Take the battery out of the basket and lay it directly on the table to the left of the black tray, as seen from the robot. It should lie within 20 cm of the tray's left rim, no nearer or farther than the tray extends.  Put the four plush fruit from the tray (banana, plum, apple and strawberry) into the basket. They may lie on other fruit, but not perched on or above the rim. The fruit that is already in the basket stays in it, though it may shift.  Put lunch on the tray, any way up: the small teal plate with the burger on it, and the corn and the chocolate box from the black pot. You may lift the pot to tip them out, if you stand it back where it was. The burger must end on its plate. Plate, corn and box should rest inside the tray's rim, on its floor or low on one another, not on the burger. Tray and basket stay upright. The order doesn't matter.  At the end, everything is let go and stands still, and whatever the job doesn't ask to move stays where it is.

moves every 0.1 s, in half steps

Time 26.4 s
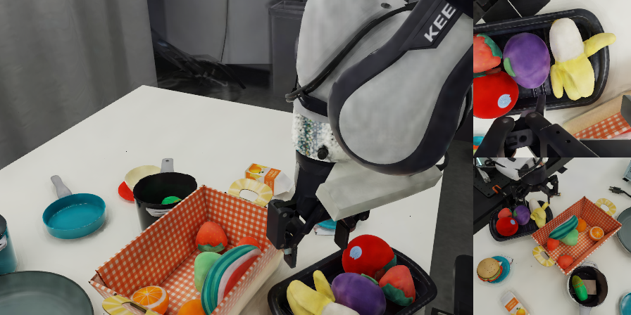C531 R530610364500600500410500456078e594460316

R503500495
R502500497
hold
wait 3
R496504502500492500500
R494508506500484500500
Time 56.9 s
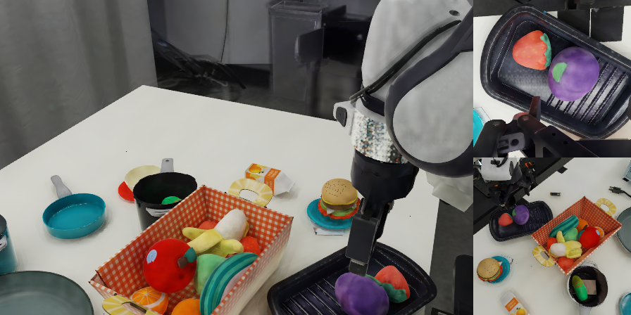C531 R548612366500600500453500412088e601459313

R502498497
R502498497
R502498497
R502498497
R502498497
R502498497
R502498497
R502498497
R502498497
R502498497
R502498497
R501498498500508500500
R501498498500518500500
R501498498500532500500
R501500498500544500500
R501500498500552500500
R499502497500556500500
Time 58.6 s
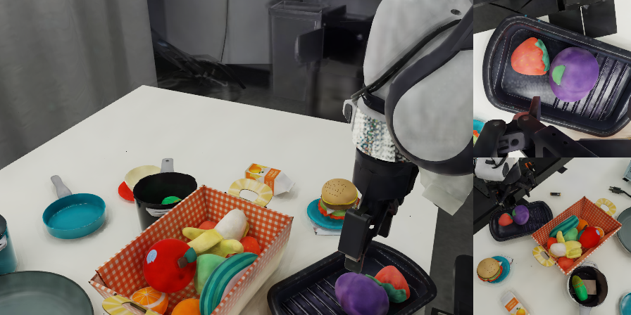C531 R548612367500600500437500423088e601459313

R498502496501558498500
R498502496501560498500
R498504496501560498500
R499504497501560498500
R499504497500560500500
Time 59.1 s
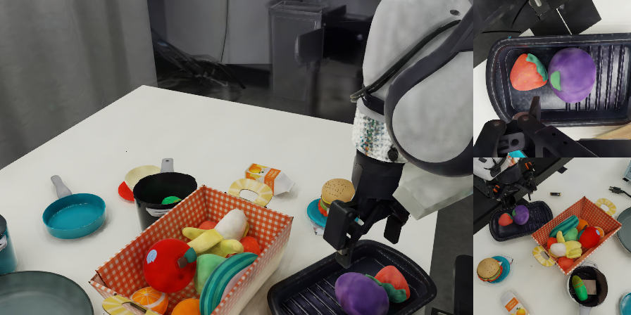C531 R548612367500600500414500450088e601459313

R498506499500558500500
R497506498500558500500
R497506498501560498500
R495506497501560498500
R497508498501558498500
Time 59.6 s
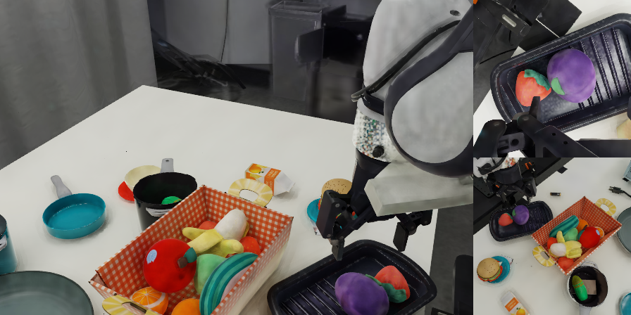C531 R548612367500600500402500483088e600459313

R497518498500546500500
R498528499500536500500
R496550500500524500500
R494570498500516500500
R494586498499510497500
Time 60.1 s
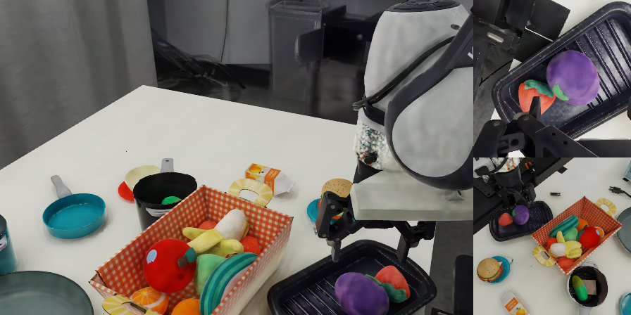C531 R549616367499600500400499500088e597460317

R494592498499506497500
R493576500
R491568504
R487560509
R487554509
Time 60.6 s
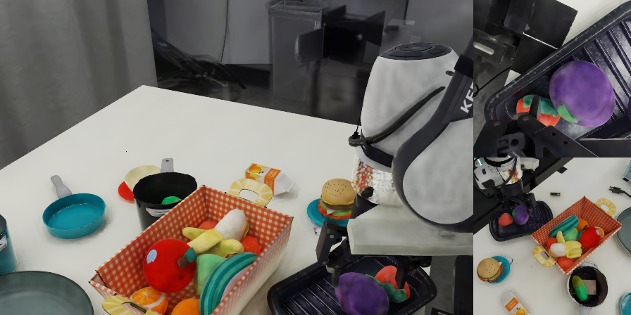C531 R550627366500600500400500502088e589464328

R485544505
R483540504
R483536504
R485536502
R486536503
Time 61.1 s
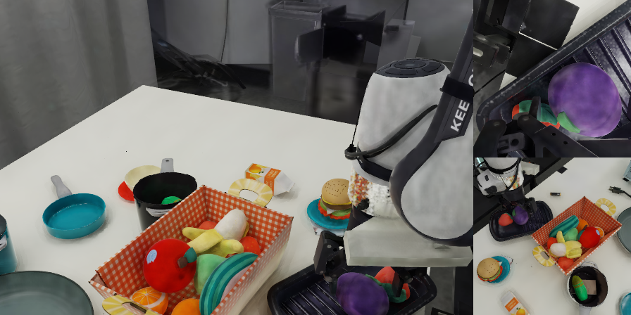C531 R550631366500600500400500502088e585467332

R487534501
R487528501
R487522501
R487518501
R487516501
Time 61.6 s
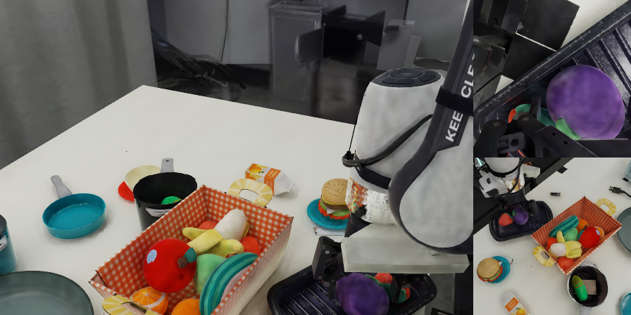C531 R549634366500600500400500502088e582468334

R490512501500500500460
R494506501500500500460
R497500501500500500460
R499494502500500500460
R500494500500500500460
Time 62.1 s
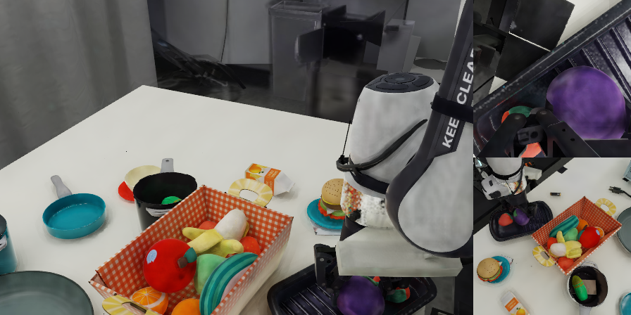C531 R548635366500600500400500502064e581469336

R502494501500500500460
R503494499500500500460
R503494499500500500460
R503494499
R503494499
R503494499
R503494499
R503494499
R504496498
R504496498
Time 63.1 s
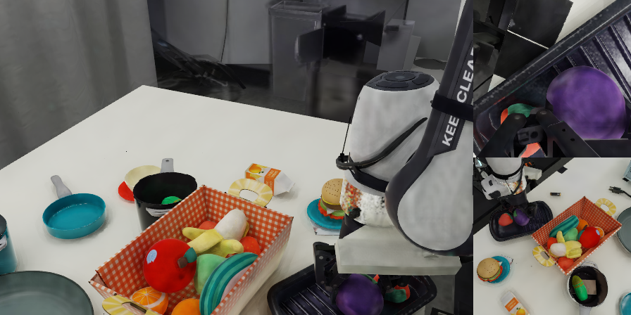C531 R547635367500600500400500502064e581469335

R505498496
R504498493
R504498493
R503500495
hold
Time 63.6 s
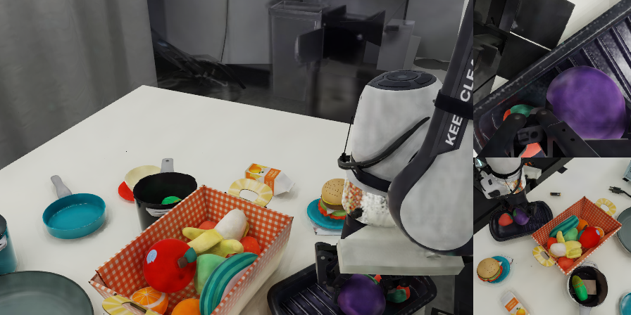C531 R548634366500600500400500502064e582469335

hold
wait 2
R499474502
R499450502
R494414501500486500490
R490388501502474501490
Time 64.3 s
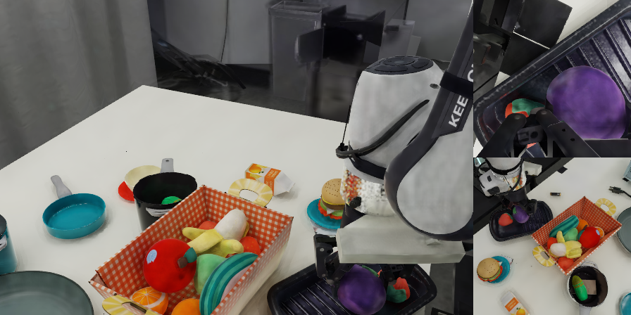C531 R547629366501600499400501499064e587466330

R476376497502460501490
R460376492502452501490
R436390486501446503490
R415406482500444504490
R397430480498446503490
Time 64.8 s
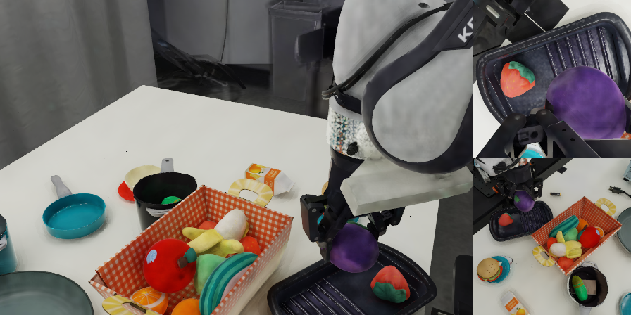C531 R540608366502600502405503470064e598459312

R387450481495448504490
R399470484495458504490
R398480485493458503490
R394488485493458503490
R400494487493462503490
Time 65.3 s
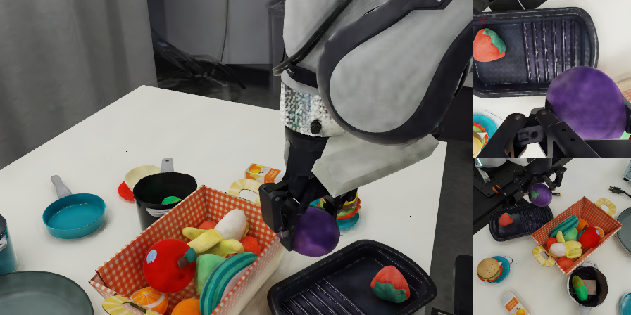C531 R525600363501600503416502446064e598459310

R393496487493460503490
R388498486493456500490
R396500489493460500490
R389504489493458500490
R384508489494456501490
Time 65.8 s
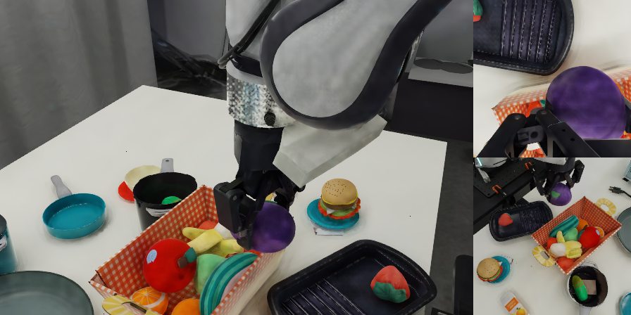C531 R510597361501600502430502428064e592460314

R394512488494460501490
R391524486496458500490
R388536486494454498490
R399540488494460498490
R408564489493458500490
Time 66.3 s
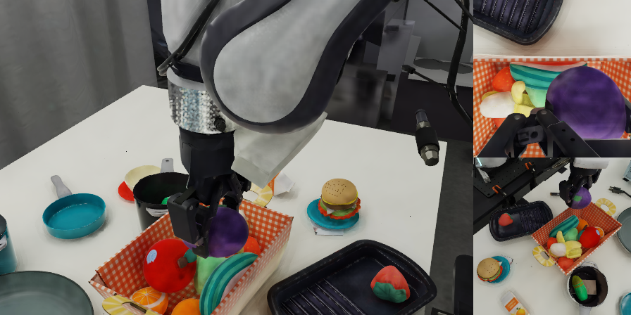C531 R496599359501600503449503414064e584464321

R421580490493458500490
R433584491494460501490
R443584493495470504490
R451576495495478504490
R458566495497484505490
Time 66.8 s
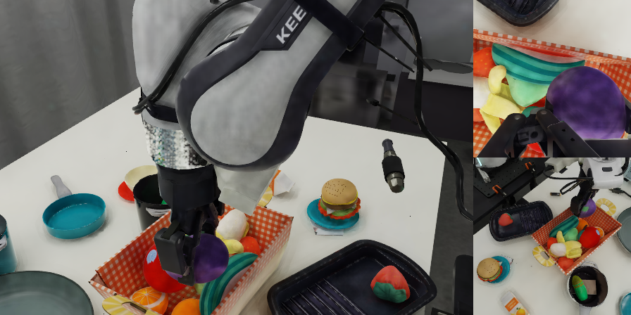C531 R491609358503600501465502406064e576469328

R462558497497486505490
R465546499498488506490
R467542500498492506490
R469540500498494506490
R469540500498494506490
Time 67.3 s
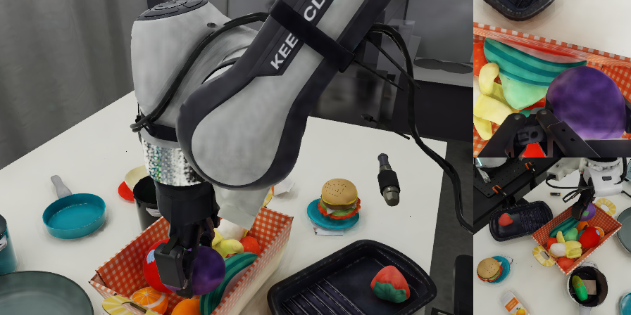C531 R490614358503600501468501405064e573471331

R471542498498494506490
R471542498498494506490
R472536499500496504516
R472532499500496504516
R472526499500496504516
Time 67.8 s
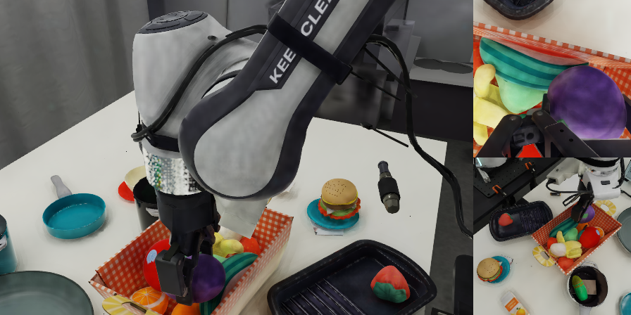C531 R490617358503600500469501405074e571473332

R471524498498496506511
R472522499498498506500
R472522499498498506500
R478522498
R483518497
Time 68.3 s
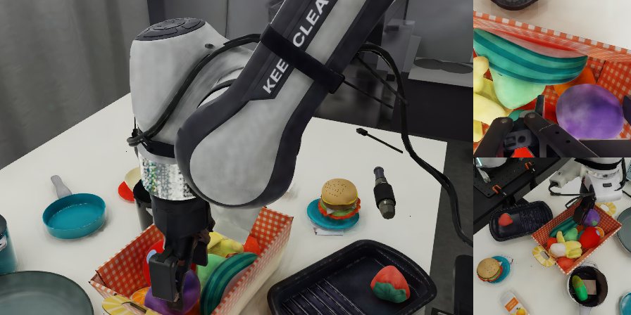C531 R487619358501600500470501405080e570474333

R491510499
R496502500
R499496502
R502494501
R503494499
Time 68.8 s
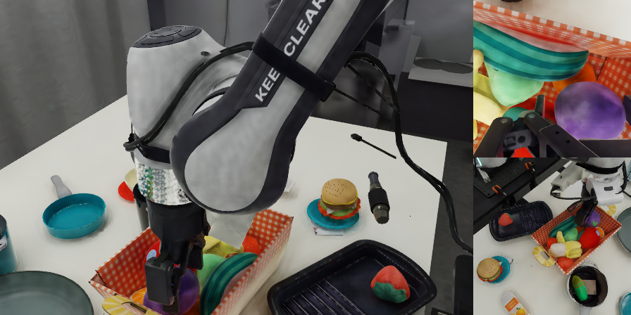C531 R486620358500600500471500404080e568475334

R504494498
R505494496
R504494498
R504494498
R504496498
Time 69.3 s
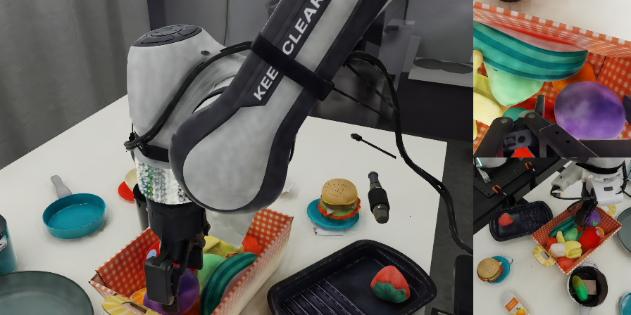C531 R485620358500600500470500405080e568475333

R504496498
R507496497
R507498497
R507500497
R507500497
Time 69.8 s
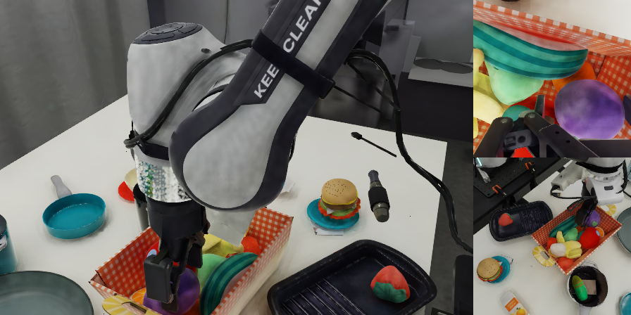C531 R485620358499600500470500405080e568475333

R507500497
R505500496
hold
hold
hold
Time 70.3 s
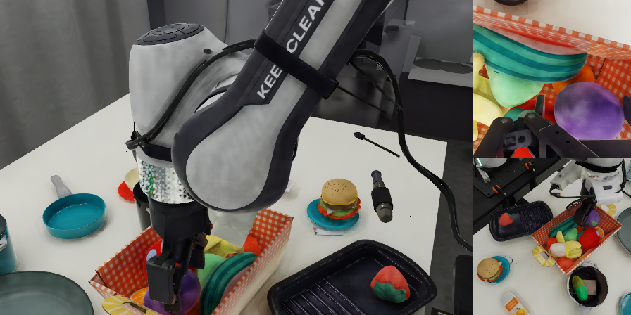C531 R486620358500600500470500404080e569474333

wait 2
R500476500
R500450500
R528420508
R556398516
R585416523
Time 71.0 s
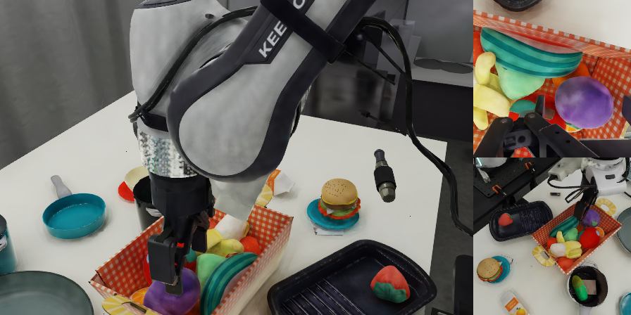C531 R489610358500600499470499405080e574470329

R603440527501500498500
R610466524
R585484516
R580494515501502498490
R581498518500502500490
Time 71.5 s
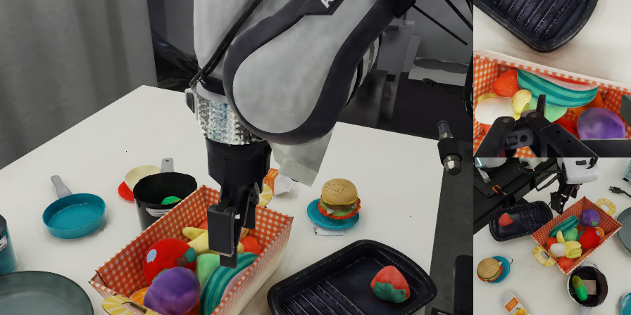C531 R505604362502600498469499405074e585463322

R588502522502502501492
R569500525
R572500529
R573500530504500505500
R581502532504500505500
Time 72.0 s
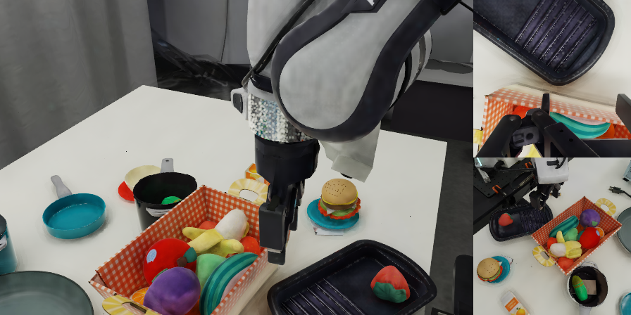C531 R521605364504600497469498405070e591461318

R565500529504500505500
R568500531504500505500
R571500530504500505500
R581502532504502505500
R565500529504502505500
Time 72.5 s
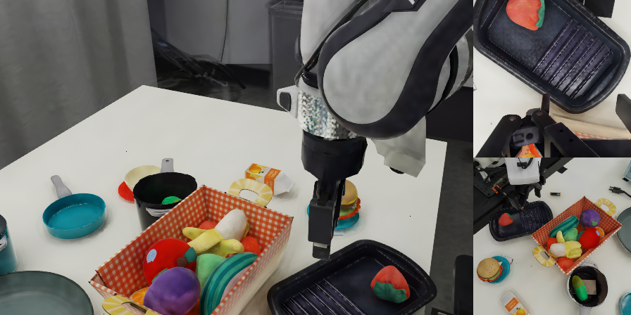C531 R535606368504600496468497405070e596459314

R568500531504500505500
R570502532506500506500
R582504535506500506500
R565502532507500504500
R563504531505500503500
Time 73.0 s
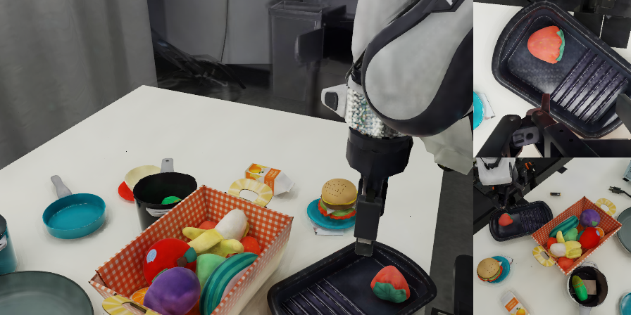C531 R549608371503600495467497406070e601459312

R555504530505500503500
R552506530505500503500
R549506531505500503500
R541506528507500504500
R529502525507500504500
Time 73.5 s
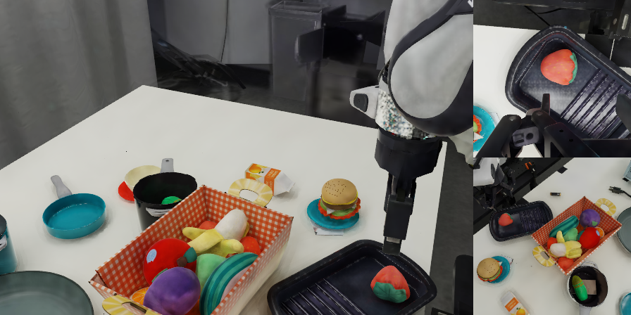C531 R559609373503600495467496406070e603458311

R520506524507500504500
R514508523506500502500
R511512524506500502500
R511514524506498502500
R513518525506498502500
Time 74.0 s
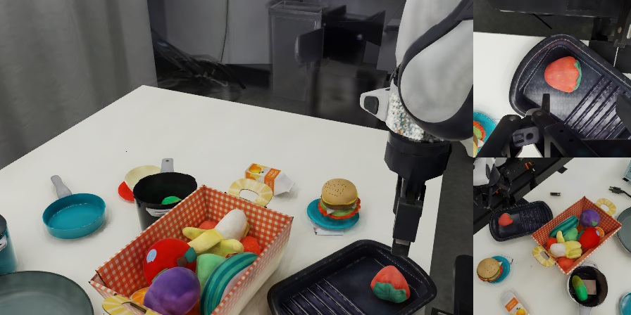C531 R562610373503600495466496406070e603458311

R513520525
R508518524
R504514524
R501510524
R500508526
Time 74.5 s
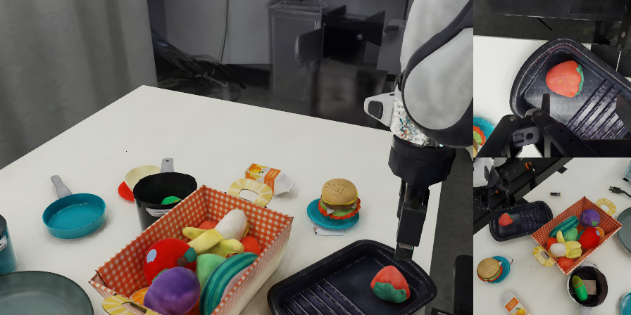C531 R563612373502600496466497406070e602458313

R500506526
R501506522
R499504516
R498502511
R496500507
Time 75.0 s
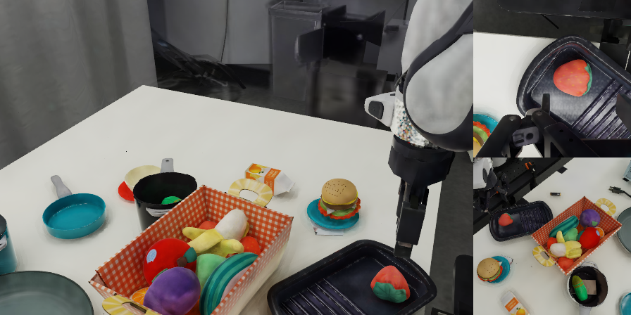C531 R564613376502600498467498406070e602459315

R497498505
R498498503
hold
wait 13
R502520497500494500500
R504540498499488502500
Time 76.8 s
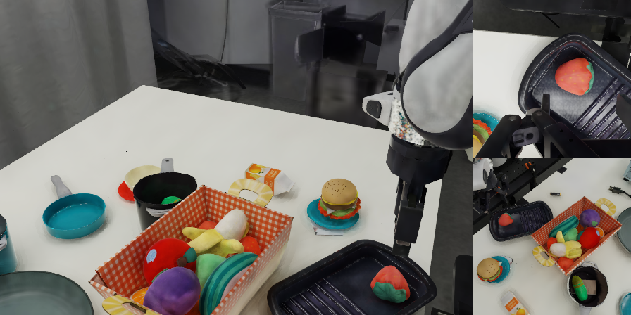C531 R563613376502600497468498405070e601459316

R504562498499488502500
R502578501499486502500
R500586500501490503500
R498584503502492501500
R494564506502494501500
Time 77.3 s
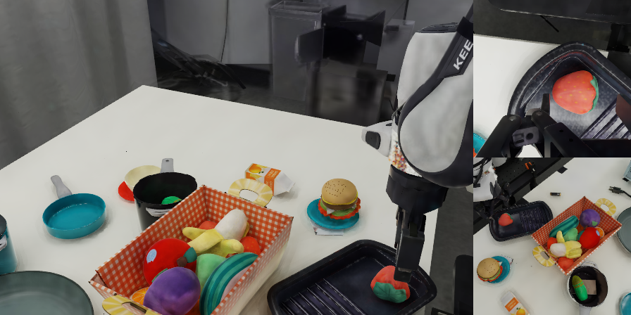C531 R565625375503600496471497404070e595462327

R492556509502494501500
R491546511503494502500
R489542510503494502500
R492532509503494502500
R492530509503494502500
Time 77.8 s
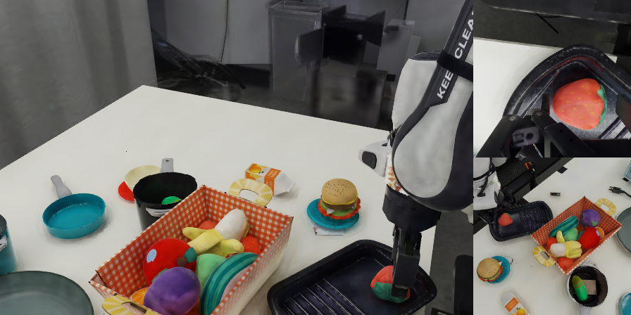C531 R565632375503600495471497404070e590466336

R492526509505494503500
R492526509505494503500
R493526507503494502500
R493522507503494502500
R492516509503494502500
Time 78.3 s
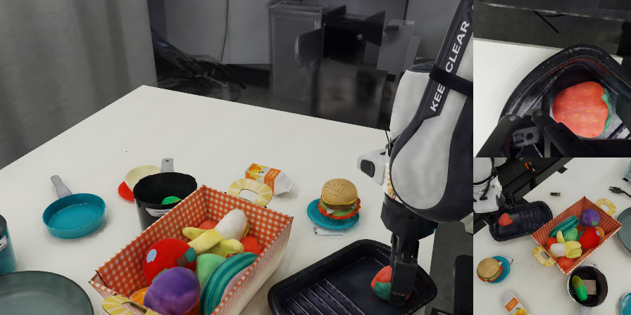C531 R565635375503600495471497404070e588469339

R492512509503494502500
R495508508503494502500
R495506508505494503500
R495504508505494503460
R497500505503496502460
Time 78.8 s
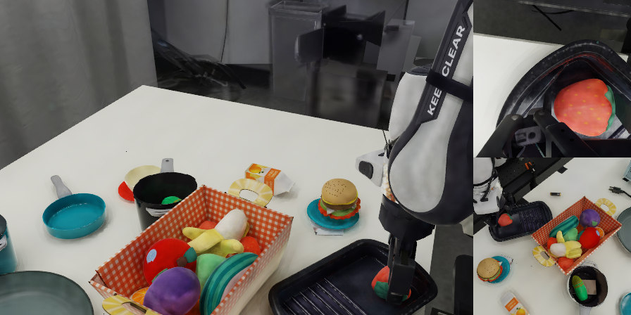C531 R564636376502600497472497404062e587469341

R499498502502496501460
R499494502502498501460
R499494502502498501460
R497494501502500501460
R500494500500500500460
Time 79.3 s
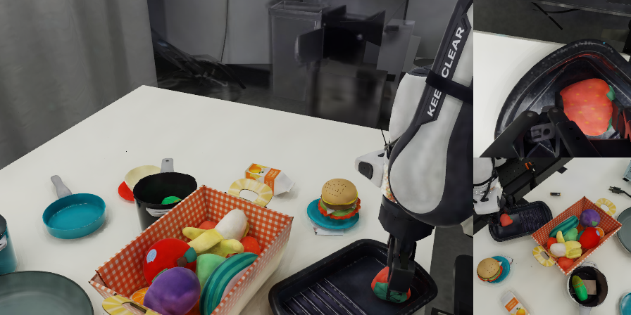C531 R564636376502600497474498404046e587470341

R498494499500500500460
R498494499
R498494499
R500494500
R500494500
R500494500
R500494500
R501496498
R501496498
R502498497
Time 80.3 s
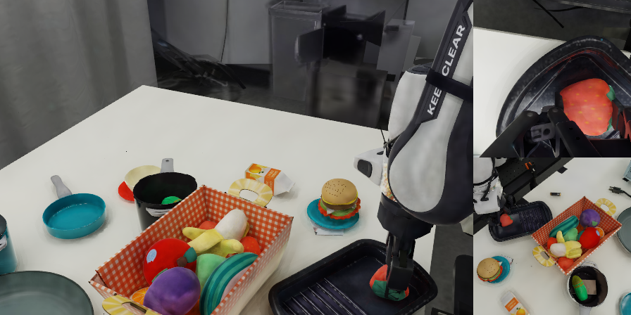C531 R564636376502600498474498403046e587469340

R503500495
R503500495
R502500497
hold
hold
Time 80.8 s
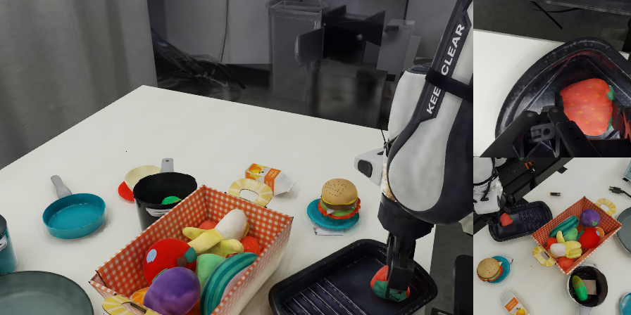C531 R564636376502600497473498404046e588469339

hold
R501474498
R501448498
R489404498502496501490
R479370496503492502490
R444360491503490502490
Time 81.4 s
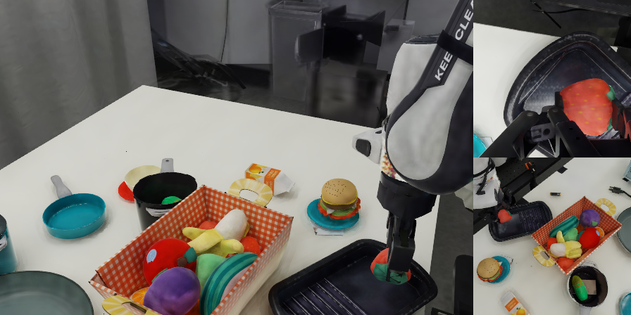C531 R562625377503600496475497403046e593464330

R415362482505488503490
R401396478505488503490
R397428480503492502490
R398456485502494501490
R421480495
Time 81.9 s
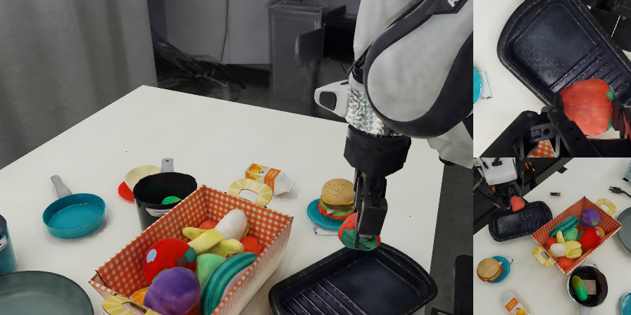C531 R546607372501600498486499401046e600459312

R418490498501500498490
R413494499499500497490
R400496498499498497490
R412502501
R409504502499498497490
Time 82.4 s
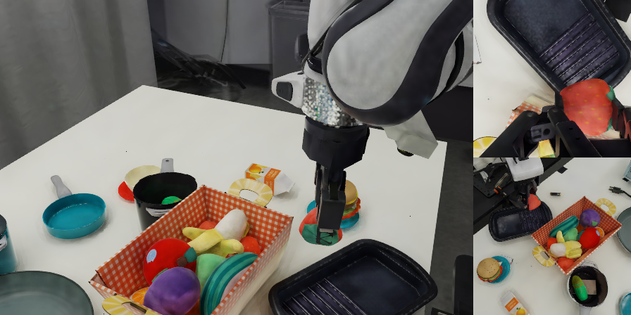C531 R532603370500600498490498401046e597459313

R406504502
R399502503502498497490
R412504504
R410506505502498497490
R407506505502496497490
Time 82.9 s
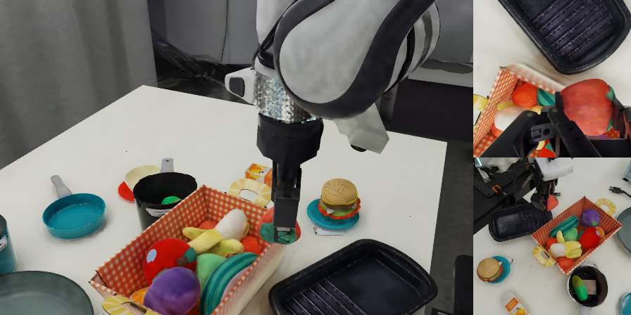C531 R517600368499600498493498400046e592461317

R398504504502496497490
R411506506
R408508504502498497490
R404508506502498497490
R394506504502496497490
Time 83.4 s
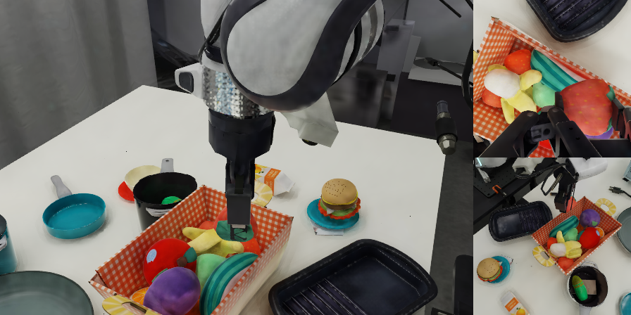C531 R502598366499600499498499400046e587463320

R410508505
R405514504502498497490
R402520505502498497490
R392522506502498497490
R409524506
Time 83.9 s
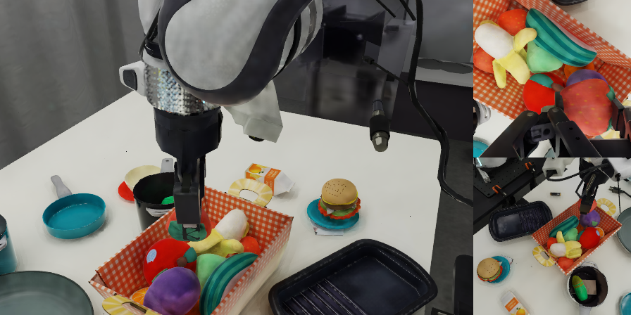C531 R487596364499600499503499400046e579466325

R410542507502498497490
R412562508504498498490
R412572508504498498490
R425568510
R442572513503500499490
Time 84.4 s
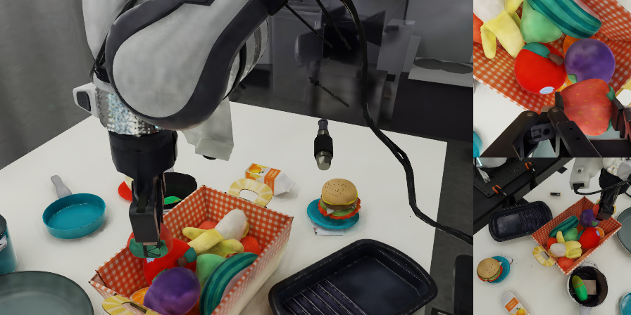C531 R476603362500600499508499400046e570472330

R459570517
R469568519
R474562519503504502490
R474556519505504503490
R477550518505504503490
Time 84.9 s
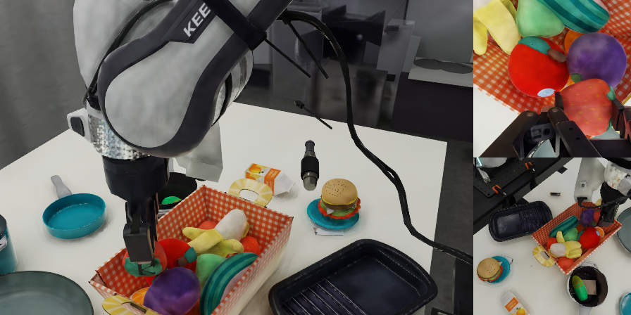C531 R474610362502600497509497400047e566477333

R477546518505504503490
R478544517505504503490
R478544517507504504490
R480544516507504504490
R480540516505506503516
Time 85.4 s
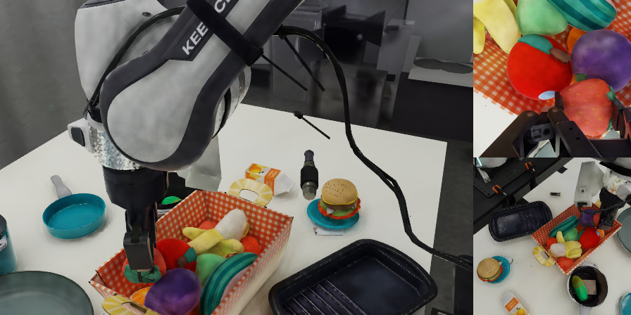C531 R473613363501600498510497401047e564479334

R482534514505506503516
R482530514506506502516
R482528514505506503510
R482526514505506503500
R483526515505506503500
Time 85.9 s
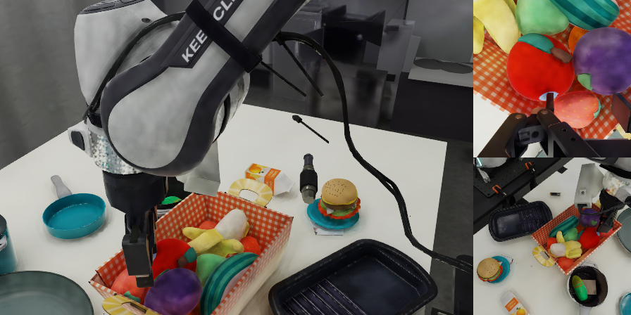C531 R473615363501600498509498400062e563479335

R485524512505504503500
R489518510
R492510505
hold
R500496500
